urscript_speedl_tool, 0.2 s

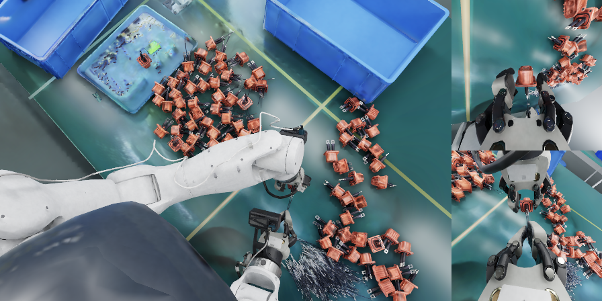R 153 921 110, 39 38 84, 90 -34 -27, 2. L 186 953 195, 32 94 -7, 90 -33 -27, 41. Camera 1040, 0 96 29, 100 0 0

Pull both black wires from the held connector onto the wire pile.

speedl(in_tool([-0.008, 0.001, -0.050, 0.00, 0.00, 0.00]), a=5) # right
rq_move(255) # right
speedl(in_tool([0.003, -0.004, 0.003, 0.00, 0.00, 0.00]), a=5) # left
rq_move(255) # left
